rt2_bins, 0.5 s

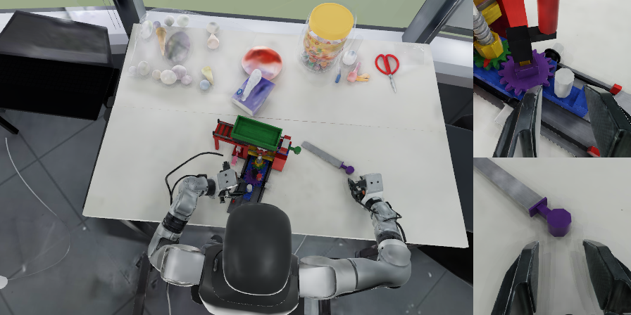R 325 -330 31, 82 23 -52, 28 -96 3, 35. L 256 29 60, 25 -84 -49, -96 -28 -1, 32. Camera -41 37 993, 39 2 -92, 9 -100 2

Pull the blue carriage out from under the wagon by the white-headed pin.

0 128 128 128 128 128 128 150 130 119 122 128 128 128 155
